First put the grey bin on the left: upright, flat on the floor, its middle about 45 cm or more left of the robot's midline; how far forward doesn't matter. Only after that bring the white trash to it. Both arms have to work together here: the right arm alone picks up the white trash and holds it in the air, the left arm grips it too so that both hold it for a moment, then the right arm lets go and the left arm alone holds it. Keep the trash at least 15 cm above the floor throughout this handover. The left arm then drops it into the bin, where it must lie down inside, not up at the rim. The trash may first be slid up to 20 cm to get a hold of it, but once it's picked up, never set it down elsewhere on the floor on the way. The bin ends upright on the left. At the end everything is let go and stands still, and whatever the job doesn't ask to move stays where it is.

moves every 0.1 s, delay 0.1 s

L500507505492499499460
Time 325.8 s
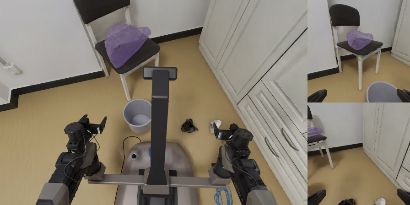C561 R591701331504549587600501495096 L428694338513542590599496488095

L500516508483499498460
L500521512478498498473
L500523514476499498493
L497525516475497498500
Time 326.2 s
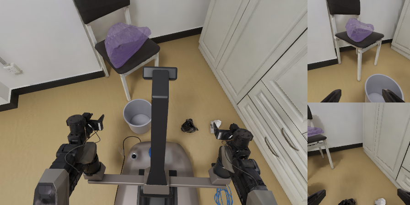C561 R591701331504549587600501495096 L428698343511560580599494492055

L501525517475498497500
L501528520475498498500
L505529522476500497500
L503533524477499498500
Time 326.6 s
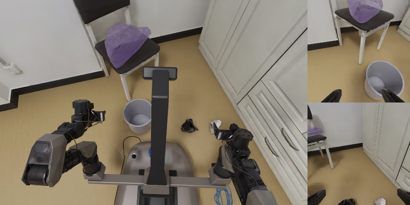C561 R591701331504549587600501495096 L428706351511579561599489497055

L504534525478500499500
L504529518482500499500
L506529517484500499500
L508531519485501500500
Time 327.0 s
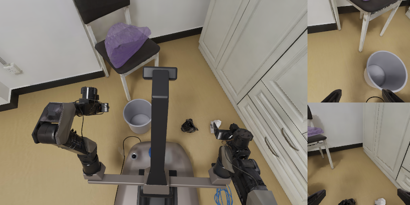C561 R591701331504549587600501495096 L430715361511590542599488500055

L510533522484502500500
L507525512488501500500
L507526511490501501500
L509529514490502501500
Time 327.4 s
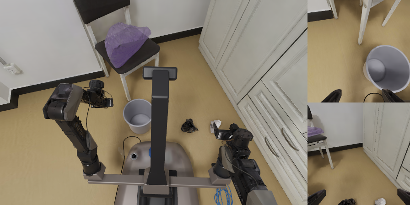C561 R591701331504549587600501495096 L432723368510595530599490500055

L512534519488502500500
L508527510490501500500
L509528508491501501500
L511531510491502501500
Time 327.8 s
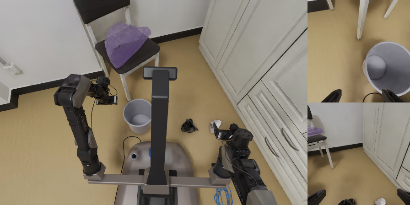C561 R591701331504549587600501495096 L436733375509598520600490500055

L514535515491502501500
L509528507492501501500
L511528506493502501500
L512531508493502502500
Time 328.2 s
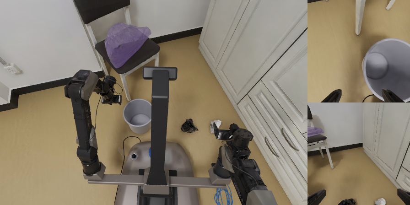C561 R591701331504549587600501495096 L440742380508599512600492499055

L515535510493502501500
L511529503493502501500
L509525500494501501500
L508522501495501501500
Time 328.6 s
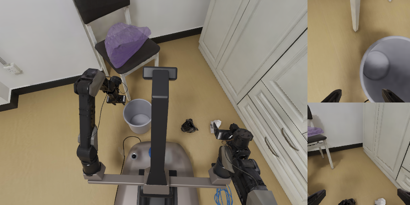C561 R591701331504549587600501495096 L444752385507600507600493498055

L509519502496501501500
L507517499496501501500
L506514498496501500500
L505511498497501501500
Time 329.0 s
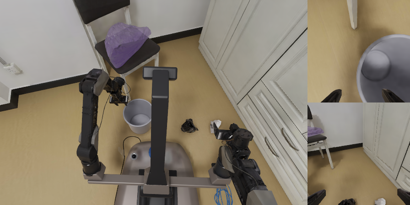C561 R591701331504549587600501495096 L446758387506600504600494497055

L505510499
L505509498
L504509498497501500500
L504509499
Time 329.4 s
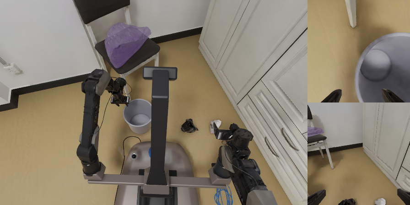C561 R591701331504549587600501495096 L447761387506600503600494497055

L504507499
L503504497
L502502496
L502501497
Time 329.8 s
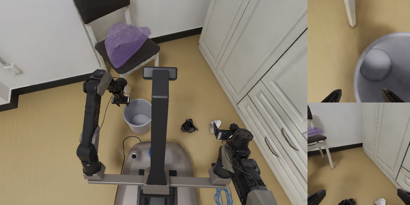C561 R591701331504549587600501495096 L448762388506600502600494497055

L502501497
L502501496
L501500497
hold
hold
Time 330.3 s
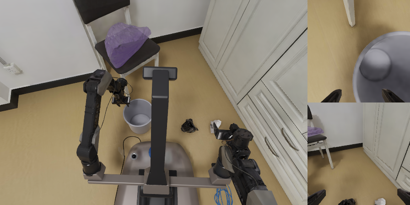C561 R591701331504549587600501495096 L448762387506600501600494496055

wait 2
L497511492
L494521485
L494533485
L495537491
L497535494
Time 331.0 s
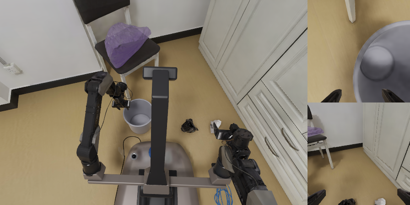C561 R591701331504549587600501495096 L448771384506600502600494496055

L497522494
L498518496
L498517499
L498518500
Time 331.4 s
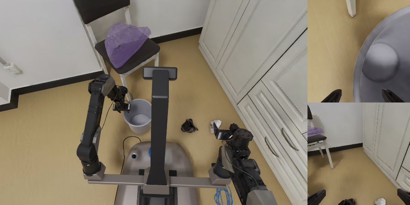C561 R591701331504549587600501495096 L447779382506600501600494496055

L498516499
L498513500
L498511501
L498510501
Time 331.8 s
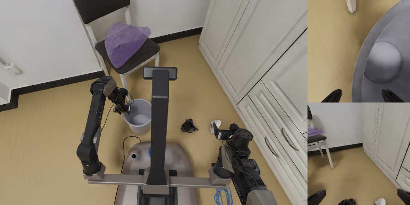C561 R591701331504549587600501495096 L447784382505600500600495496055

L498509501
L498509501
L499507502
L499505502
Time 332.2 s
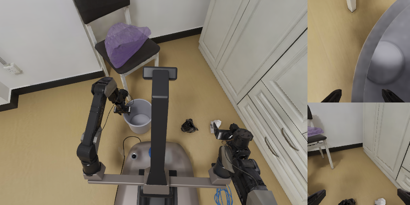C561 R591701331504549587600501495096 L447787382505600500600495496055

L498502502
L498501502
L498500502
L499500502
hold
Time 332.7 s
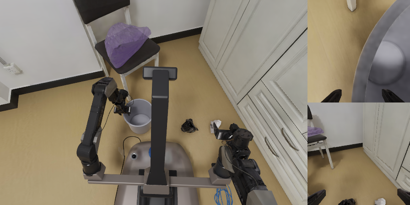C561 R591701331504549587600501495096 L447787382505600500600495497055

hold
hold
L499500500500500500460
L500500500500500500460
L500500500500499500460
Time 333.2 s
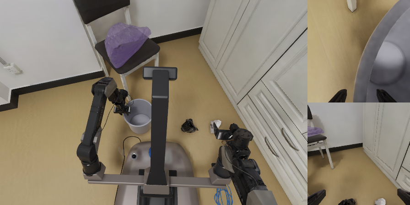C561 R591701331504549587600501495096 L447787382506600500600494497021

L500500500500500500478
L501500500500500500488
L500500499500500500488
L500500500500500500489
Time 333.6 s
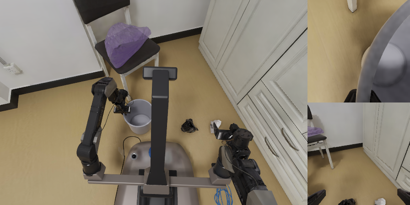C561 R591701331504549587600501495096 L447787382506600501600495497012

R500507501492501501500 L499488500
R500515503483501502500 L497475500
R500519505478502503500 L491471501
R499520506477502503500 L486472505
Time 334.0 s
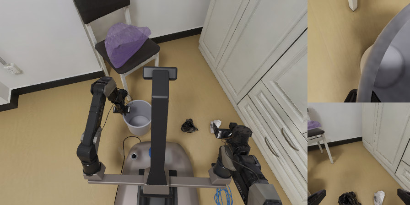C561 R591705332503562579600503493096 L445782380505600498600495496012

R499521508476503503500 L475480506
R500521510476503503500 L468486504
R501522512477504502500 L462493502
R501522513478504502500 L462497501
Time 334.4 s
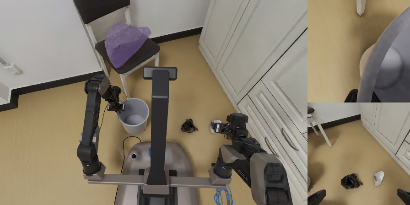C561 R591711336502581559599506488096 L434778382505600500600495496012

R500518510484502502500 L472498500
R501520513484504502500 L471498501
R503523518483506501500 L468498501
R502521517485504501500 L472498501
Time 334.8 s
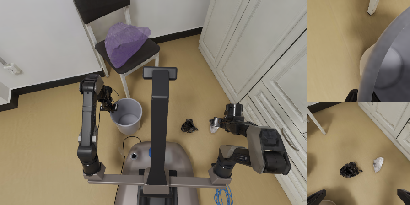C561 R591718341502591541598506481096 L422778382506600500600494495012

R503525517486505501500 L472499500
R506528520487507501500 L473500500
R508531522486507501500 L472500500
R509533520487507501500 L469500500
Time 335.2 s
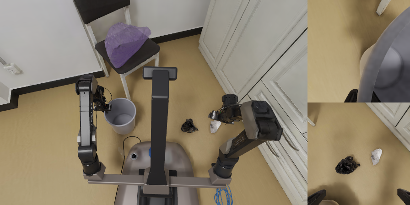C561 R593726349502596526596505473096 L411778382505600500600495496012

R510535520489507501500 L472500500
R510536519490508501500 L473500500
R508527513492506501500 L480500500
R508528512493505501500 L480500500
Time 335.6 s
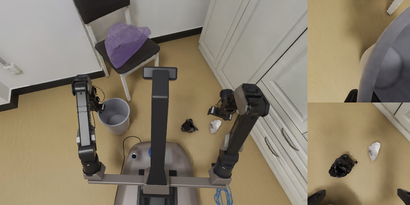C561 R596738356502599514593503465096 L400779382505600500600496497012

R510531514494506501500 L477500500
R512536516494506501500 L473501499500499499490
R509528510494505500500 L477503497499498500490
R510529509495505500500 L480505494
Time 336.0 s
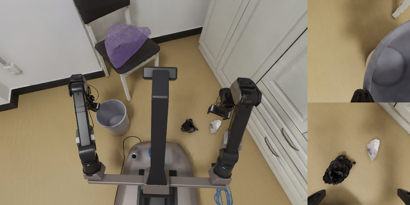C561 R600748362502600508591502458096 L391778384505600502600495497000

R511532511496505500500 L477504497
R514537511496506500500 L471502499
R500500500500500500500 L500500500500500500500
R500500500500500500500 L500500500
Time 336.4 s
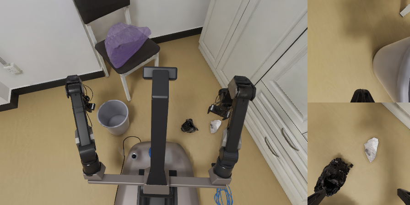C561 R603757365502600505589500454096 L384778384506600502600494498000

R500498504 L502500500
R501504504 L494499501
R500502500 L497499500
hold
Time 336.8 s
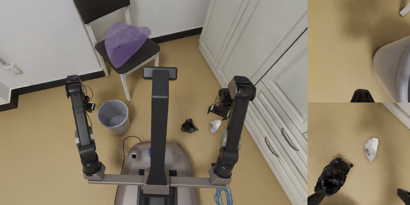C561 R603755365502600506589501454096 L385778384507600501600493496000

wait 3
L504486499500499501540
L509471498500499502540
L518470498500500502540
L525477501501500501524
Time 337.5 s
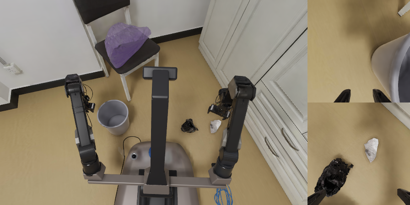C561 R603756366502600506589501454096 L387772382505600500600495498044

L530493500501501500511
L528504498
L521519497
L513527497
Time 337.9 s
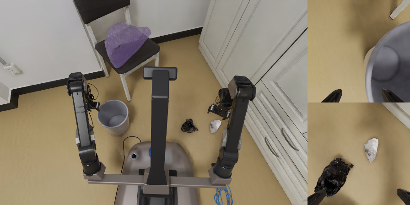C561 R603756366502600506589501454096 L397772383505600502600496497054

L507524495
L504522494
L502520496
L502518498
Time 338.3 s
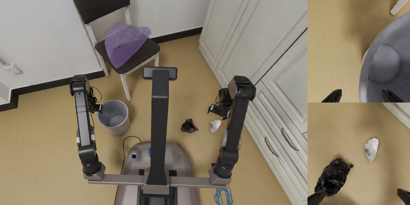C561 R603756366502600506589501454096 L398780382505600502600495497054

L502516497
L502513499
L502511499
L502510499
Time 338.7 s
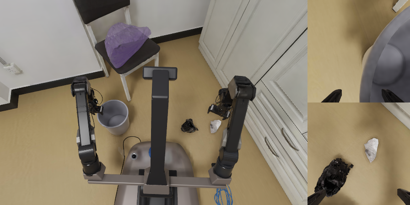C561 R603756366502600506589501454096 L398784381505600501600495497054

L501510499
L501509500
L501508500
L502505500
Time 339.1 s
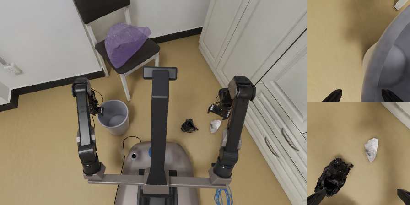C561 R603756366502600506589501454096 L398787381505600501600495497054

L502503500
L502501500
hold
hold
L501501500500500500460
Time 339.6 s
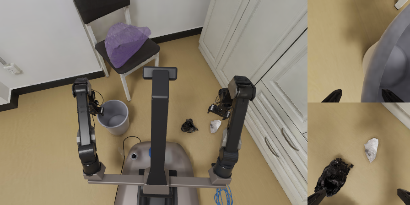C561 R603756366502600506589501454096 L398788381505600501600495497054

L501500500500500500460
L501500499500500500460
L501500500500500500478
L500500500500500500489
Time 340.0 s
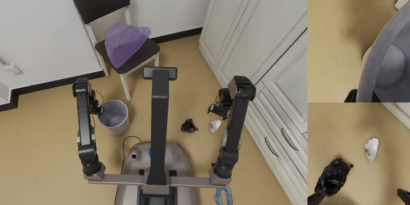C561 R603756366502600506589501454096 L399788381505600501600495497012

L500500500500500500489
L500500500500500500489
R506514502500502500500 L497488500
R511528503499504500500 L495475500500501499490
R511529500498504500500 L496474501
R512531499498504501500 L487477504
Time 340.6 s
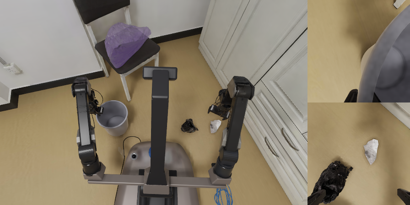C561 R606762367503600506587501451096 L397783380505600499600495496011

R513534501498504501500 L480482504
R512529501498504500500 L480486501
R511529498498504500500 L473492503
R511531500498504500500 L467496503
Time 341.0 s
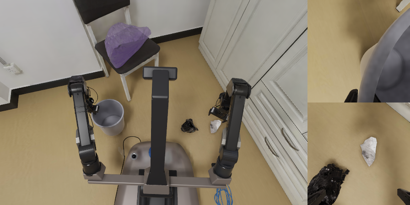C561 R610773368502600505585501447096 L390779381505600500600495495011

R512530502499504500500 L464500501
R511531500498504501500 L462502498
R512531500498504501500 L464503498
R512531500499504500500 L462503498
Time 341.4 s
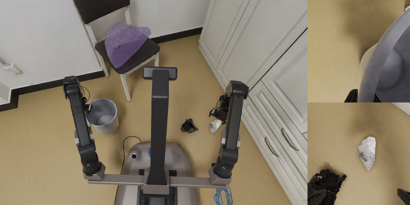C561 R614783370502600504582501443096 L376779382505600500600495495011

R513534500499505500500 L465506499
R512533500498505500500 L471509498
R512530500498504500500 L477510498
R507519498 L487506497
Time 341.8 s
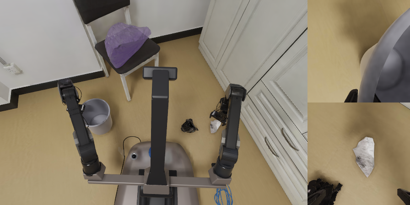C561 R618794372503600504579500438096 L364782383504600501600496496011

R506515497 L494506498
R505514498499502500500 L498507499
R506514501 L498507500
R505513499499502501500 L499506500
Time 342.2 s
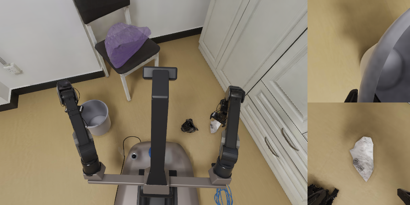C561 R620799372503600504578500437096 L362785382505600500600495496011

R505510498 L499505501
R505508498 L499504502
R504508499499501500500 L498504501
R503508499 L498504501
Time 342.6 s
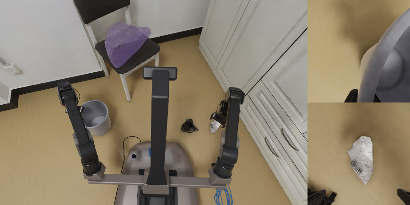C561 R621803372502600503577500436096 L362786382505600500600495496011

R503508499500502500500 L498504500
R502505498 L499503499
R502502499 L500502498
L500502498
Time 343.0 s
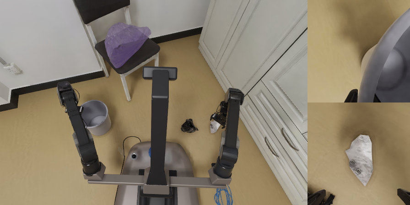C561 R622805371502600502576500435096 L361787383505600501600495496011

L500501499
L499501499
hold
hold
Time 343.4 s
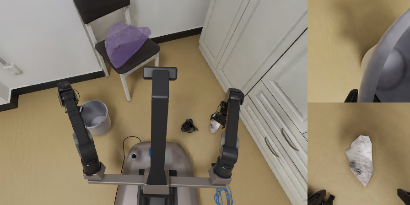C561 R622805371502600503576500435096 L361787382506600501600494496011

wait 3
R505513505499498500500 L501501500499500500540
R511526511498496501500 L500500500499500500540
R514535512498496501500 L501500500500500500540
R509526503 L500499501500500500534
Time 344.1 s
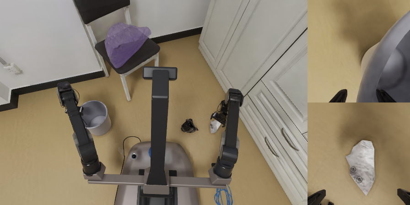C561 R626811377502600502578500437096 L361788382506600500600494496054

R506528500498498501500 L500487501500500500521
R507533502497497501500 L500476501500500500509
R509536507498497500500 L499469503
R505528499 L497475503
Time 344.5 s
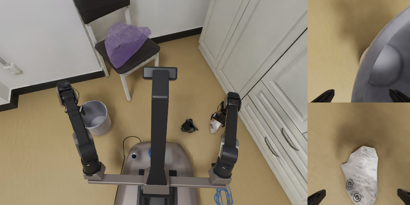C561 R629821380501600501580500440096 L362783382506600499600494496074

R502525495 L497480502
R500523495 L499482501
R500522497 L499484500
R498519495 L499485501
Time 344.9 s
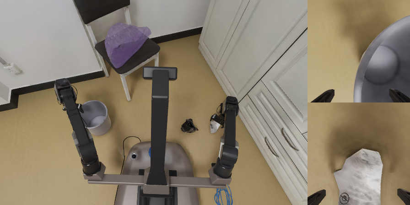C561 R630829380501600501580500440096 L362776382506600499600494496074

R498516495 L499488501
R498512496 L499490500
R498511498 L499491499
R497510498 L499492499
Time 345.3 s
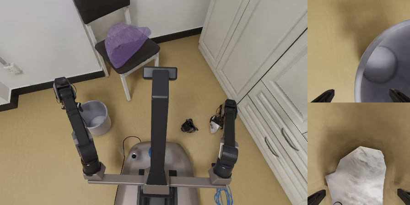C561 R631833379500600500580500440096 L362773383505600500600495496074

R497510498 L499492500
R496510497 L499492500
R497507497 L499494500
R497504498 L499496500
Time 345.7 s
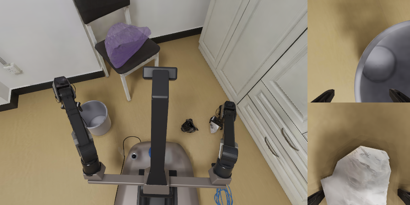C561 R631836379500600500580500440096 L362771383505600500600495496074

R497504497 L499497500
R497504497 L499498500
R497504497 L499498500
R497504497 L499498499
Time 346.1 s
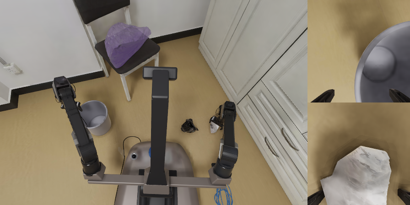C561 R631836379500600500580500440096 L362771383505600500600495496074

R497503497
R497503497
R497503498
R497503498
R498503499
R497503499
R497503498
R497503497
R497503497500499500460
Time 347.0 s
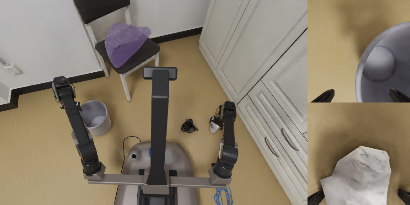C561 R631836379500600500580500440096 L361770382506600500600494496074

R497503499500499500460
R500500500500500500460
R500500500500500500460
R500500499500500500460
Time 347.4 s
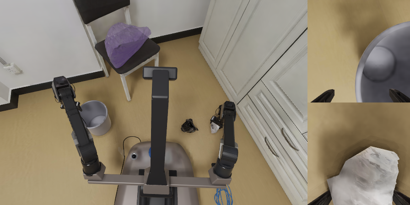C561 R630836380500600501580500440073 L361770382506600500600494496074

R500500500500500500460
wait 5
R499484500
R499468500
R495451502500495502490
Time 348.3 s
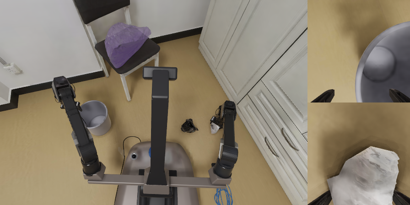C561 R629833376499600498580499440073 L361770382506600500600494496074

R493440513503489503490
R489433514503485505490
R486430512503483506490
R479432510504483506490
